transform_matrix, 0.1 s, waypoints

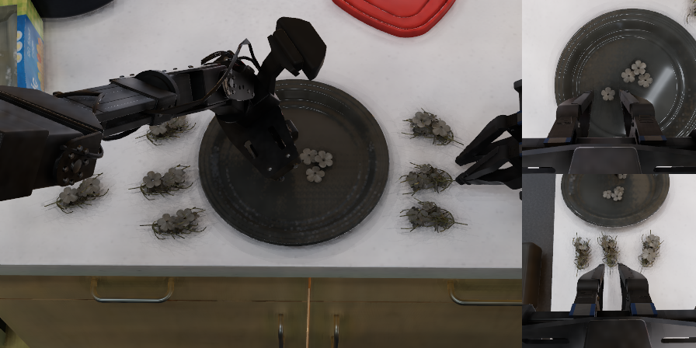R 456 -188 36, 5 74 -67, 100 -8 -1, 19. L 502 29 27, 30 -32 -90, -85 -52 -9, 37. Camera -1 -1 852, 48 5 -88, 3 -100 -4
right matrix: 0.062 0.997 0.049 0.456 0.666 -0.078 0.742 -0.188 0.743 -0.013 -0.669 0.036; gripper: 0.019
left matrix: 0.435 -0.850 0.297 0.502 -0.792 -0.518 -0.323 0.029 0.429 -0.094 -0.899 0.027; gripper: 0.037

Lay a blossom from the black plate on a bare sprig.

right matrix: 0.026 1.000 0.014 0.454 0.669 -0.028 0.743 -0.190 0.743 -0.010 -0.669 0.033; gripper: 0.020
left matrix: 0.447 -0.849 0.280 0.497 -0.792 -0.521 -0.316 0.034 0.415 -0.081 -0.906 0.014
